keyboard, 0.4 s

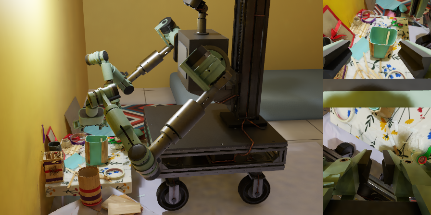R -217 708 1726, 19 95 -26, -48 32 82, 16. L -310 649 1517, -19 65 74, 97 1 24, 68. Base. Head 0 58. Camera 876, 0 34 94, 100 0 0

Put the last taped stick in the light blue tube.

R> d16 f46 w17 i1 q19 j18 z2 L> z2
